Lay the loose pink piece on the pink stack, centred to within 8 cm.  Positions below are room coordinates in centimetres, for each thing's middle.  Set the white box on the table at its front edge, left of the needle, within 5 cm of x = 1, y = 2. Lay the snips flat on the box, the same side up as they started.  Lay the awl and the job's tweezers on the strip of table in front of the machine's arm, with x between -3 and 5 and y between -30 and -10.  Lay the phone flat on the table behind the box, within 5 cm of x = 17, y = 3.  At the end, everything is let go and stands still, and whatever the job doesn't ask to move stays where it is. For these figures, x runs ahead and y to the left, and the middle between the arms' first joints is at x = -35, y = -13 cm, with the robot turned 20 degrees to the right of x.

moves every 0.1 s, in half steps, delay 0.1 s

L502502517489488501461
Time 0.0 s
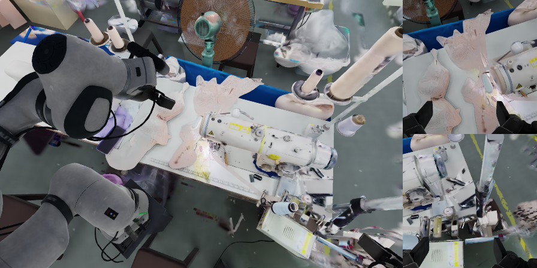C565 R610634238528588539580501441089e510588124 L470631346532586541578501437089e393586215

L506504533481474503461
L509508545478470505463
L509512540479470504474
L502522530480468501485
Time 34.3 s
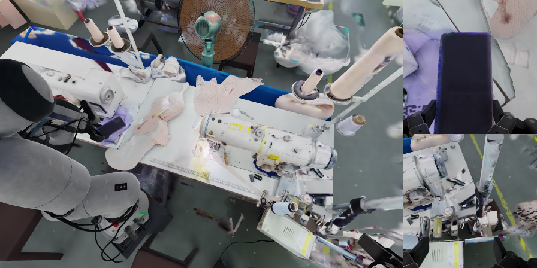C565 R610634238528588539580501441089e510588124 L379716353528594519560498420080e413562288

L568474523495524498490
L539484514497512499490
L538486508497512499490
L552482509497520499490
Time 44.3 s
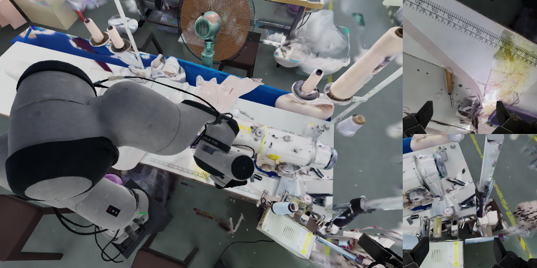C565 R610634238528588539580501441089e510588124 L524712318493593536401498485089e449564284

L515516512506502499500
L514520511
L512518510
L512510510502502499500
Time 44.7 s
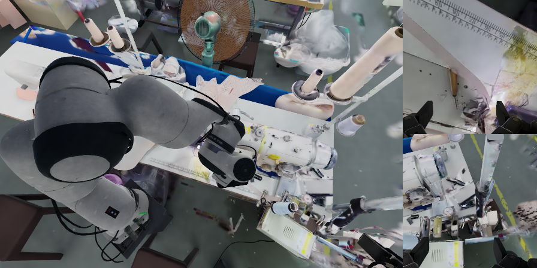C565 R610634238528588539580501441089e510588124 L527715320494592539401499487089e452567290

L509510509
L508512507
L508514507502502499500
L508510507
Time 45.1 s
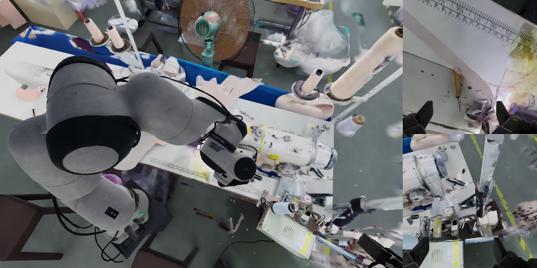C565 R610634238528588539580501441089e510588124 L529717322495592539401500488089e454568293

L505506504
L504500503
hold
hold
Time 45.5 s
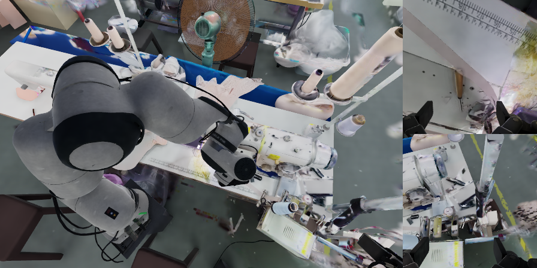C565 R610634238528588539580501441089e510588124 L529718322495592540401500488089e455570295

hold
L509518509503502501460
L516532514503504501460
L516536514500502500460
L509526513500502500460
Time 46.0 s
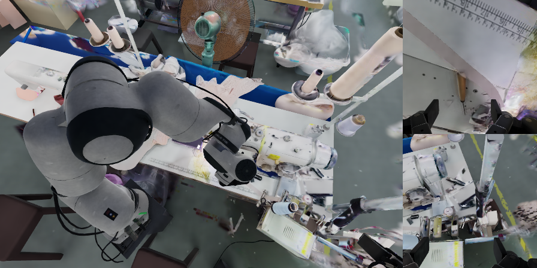C565 R610634238528588539580501441089e510588124 L531723324495591540401499490070e458572298

L506514512502502499469
L505518504502500499479
L505518506500500500490
L503512505
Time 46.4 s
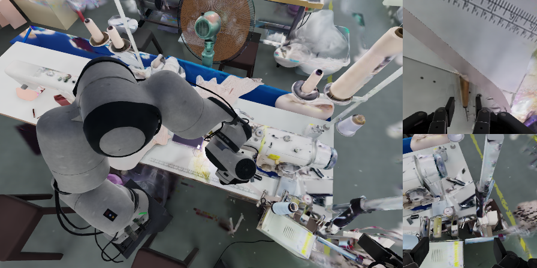C565 R610634238528588539580501441089e510588124 L532726326496591541400500491033e460575301

L503508505
L500510504
L500516504
L502514504
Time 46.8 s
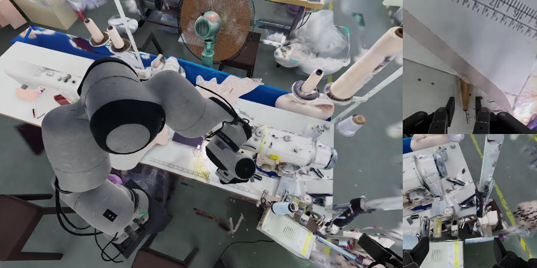C565 R610634238528588539580501441089e510588124 L532729327496591541400499491033e461577303

L503506501
hold
hold
hold
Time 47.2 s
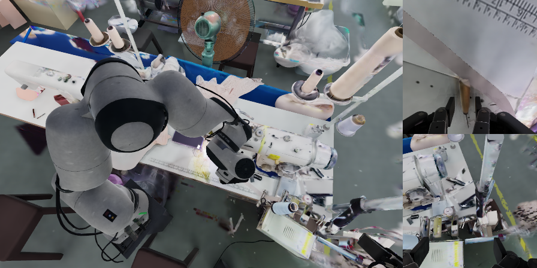C565 R610634238528588539580501441089e510588124 L532730327496591541400499491033e462578304

hold
L500500500502500499466
L500500500502500499466
L500500500500500500469
L498500501500500500480
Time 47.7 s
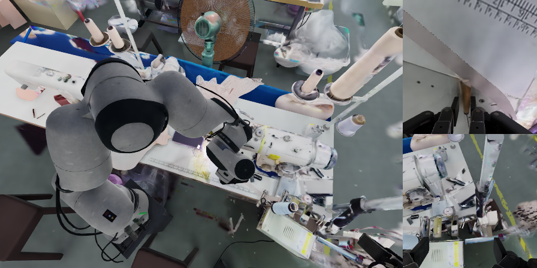C565 R610634238528588539580501441089e510588124 L533730327496591541400500491020e462578304

L498500501498500501489
L498500501500500500489
L498500501500500500489
hold
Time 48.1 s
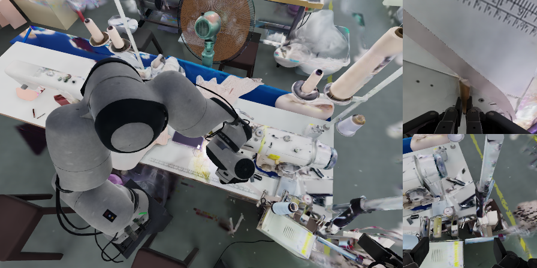C565 R610634238528588539580501441089e510588124 L532730327496591541400500491010e462577304

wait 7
L501490497
L501480497
L501468493
L501466488
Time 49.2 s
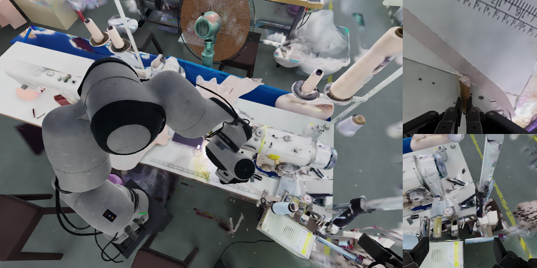C565 R610634238528588539580501441089e510588124 L532727327497591542400500491010e461576302

L500470487
L501472488
L500484496
L499494498
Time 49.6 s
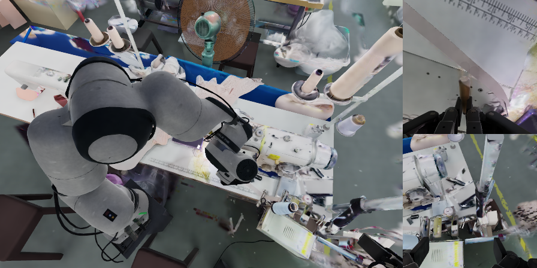C565 R610634238528588539580501441089e510588124 L533721324497591542400500491010e458572298

hold
hold
hold
hold
L500498487
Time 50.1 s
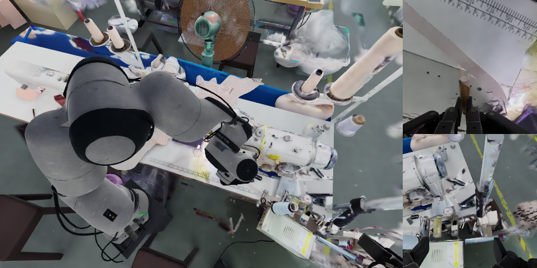C565 R610634238528588539580501441089e510588124 L532721324496591542400500491010e458572297

L498496474
L492492463500502500490
L491490462
L483490462
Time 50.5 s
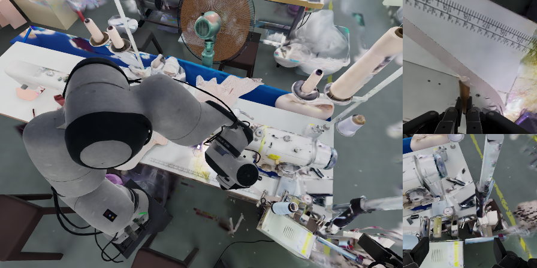C565 R610634238528588539580501441089e510588124 L532720319497591541400500492010e458571295

L476492463
L459494460
L448498457
L466500473
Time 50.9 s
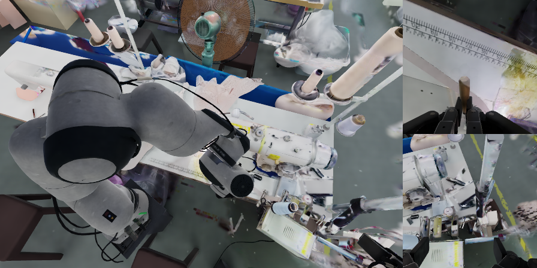C565 R610634238528588539580501441089e510588124 L527719312497591541400500492010e456568290

L471506483
L469514487
L459520481
L478510491
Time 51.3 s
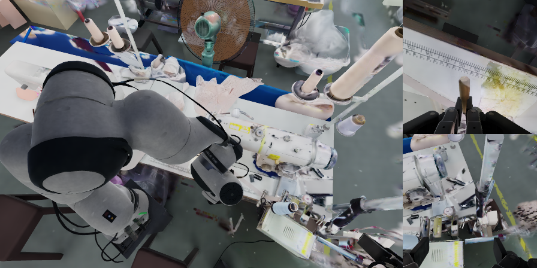C565 R610634238528588539580501441089e510588124 L518722306496591541400499492010e454566286

L493512499
L496518500
L494524496
L497516499
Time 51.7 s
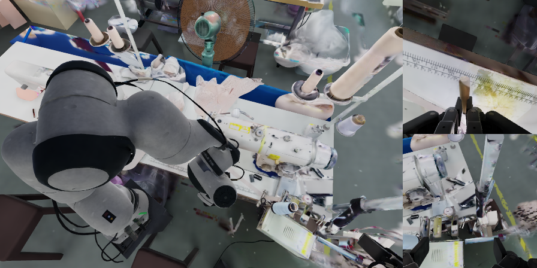C565 R610634238528588539580501441089e510588124 L515725305496591541400500492010e454567287

L500508500
L500508500
L501512502
L501516502
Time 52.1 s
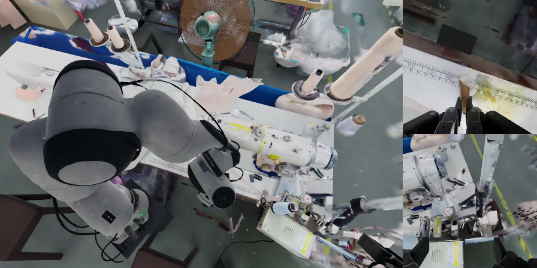C565 R610634238528588539580501441089e510588124 L515727304497591541400500492010e456568289

L501516502
L503508501
hold
hold
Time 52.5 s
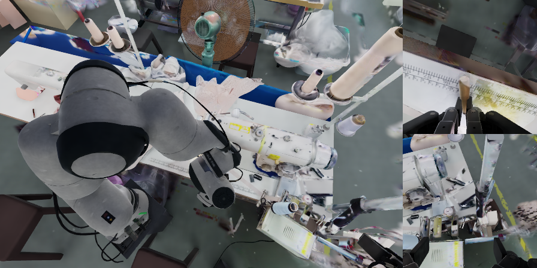C565 R610634238528588539580501441089e510588124 L515730304497591541400500492010e458570292

hold
hold
R510492520497512508460 L498500501500500500540
R518484540496526518460 L498500501500500500540
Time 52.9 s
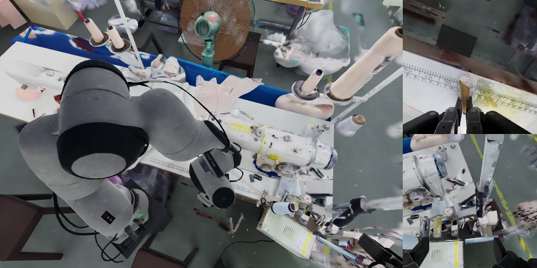C565 R610634239528588539579502439088e511586125 L515730305497591541400500492011e458569291

R522484547494526519460 L500470496500500500540
R517490536496520513466 L502440490500498500537
R509494522497518513476 L499418489501498502527
R503496514497512508485 L494450492501500502517
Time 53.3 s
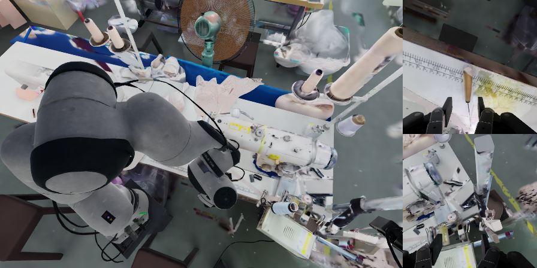C565 R613632247523592532567509426054e517575136 L516722304497591542400500491045e453566284

R508498520497514508494 L492458497499492503507
R508500525500520509500 L494450501500482504500
R509500531499520512500 L497424504503480505500
R514502536498526514500 L486428503506474504500
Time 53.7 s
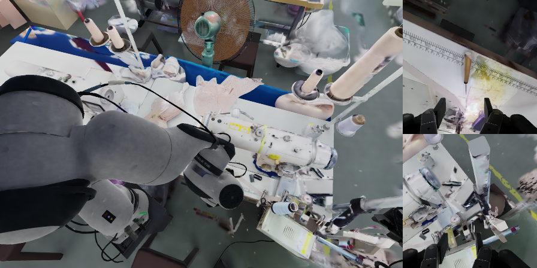C565 R615632251521594529556512418043e520570143 L515710304492590542402499483058e444561271

R514504540499532516500 L472440510505466504500
R514506545498532514500 L464448521505466504500
R516510544498532514500 L464450521504464503500
R517512541498534514500 L458456524503464501500
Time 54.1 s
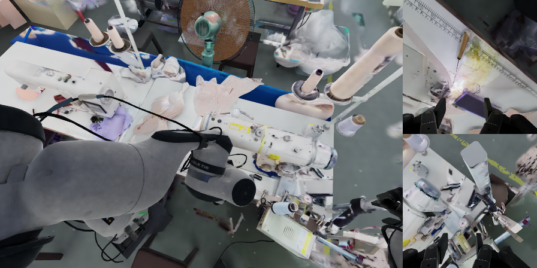C565 R618633260516596524534517408043e526564154 L509697308479588543409499459058e435560258

R517514541498534514500 L456460527502464499500
R518514543498532514500 L453462531503466496500
R519516542498530514500 L452464534503466496500
R514510527499518507500 L468478521502480499500
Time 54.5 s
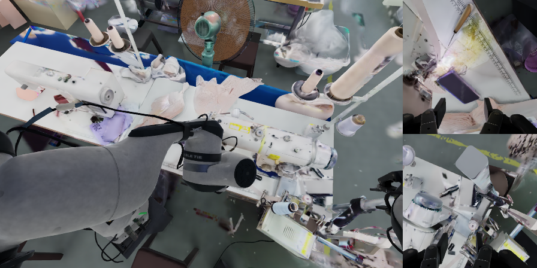C565 R621636268512597520508519402043e533560165 L500688314470587539423502436058e429560252

R513510525498518505500 L472482524499482498500
R516512530497526508500 L462478531500472496500
R516516532496520509500 L462474535500476496500
R522520534496520509500 L467478533500482496500
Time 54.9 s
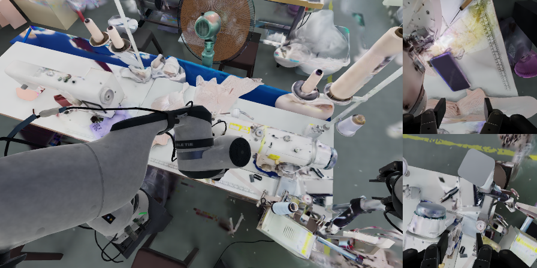C565 R624639274509598517491518402043e539559172 L492683321466587534436505423058e426561249

R523518531497526508500 L464480534501478493500
R520516530497520508500 L464482539501480493500
R524522533495518507500 L469484541501482493500
R525522532495522507500 L468486543500480491500
